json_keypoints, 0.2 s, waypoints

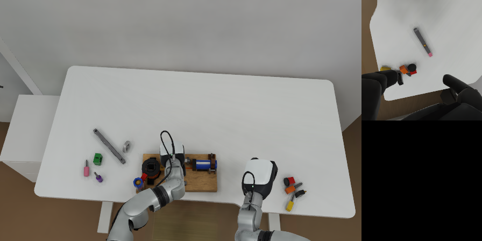R 311 -292 172, 30 -40 -86, 95 9 29, 65, tips -9 69 197, -14 154 200, -17 98 120, -37 101 116, -58 103 121. L 404 -34 31, 3 -14 -99, 100 9 2, 0, tips -6 97 190, -6 112 193, 5 92 124, 26 97 121, 46 101 126. Camera -3 -30 1193, 45 0 -89, 0 -100 0
{"right": {"points": [274.7, -243.2, 275.2, 270.8, -295.3, 159.1, 351.6, -287.9, 184.1], "thumb": [-9.2, 69.5, 197.1], "index": [-14.4, 153.7, 199.9], "middle": [-16.9, 97.9, 120.2], "ring": [-37.5, 100.9, 116.2], "little": [-57.9, 102.8, 120.6]}, "left": {"points": [400.1, -16.9, 149.6, 413.9, -33.2, 31.1, 394.0, -35.0, 30.7], "thumb": [-6.1, 97.2, 189.8], "index": [-6.0, 112.0, 193.4], "middle": [5.2, 91.9, 124.4], "ring": [25.5, 97.4, 121.3], "little": [45.5, 100.6, 125.9]}}

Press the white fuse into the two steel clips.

{"right": {"points": [274.5, -243.1, 275.1, 267.4, -295.6, 158.0, 355.0, -287.6, 185.3], "thumb": [-9.2, 69.8, 197.0], "index": [-14.3, 153.2, 199.9]}, "left": {"points": [400.4, -15.7, 148.5, 415.1, -30.9, 30.0, 395.2, -32.8, 29.4]}}
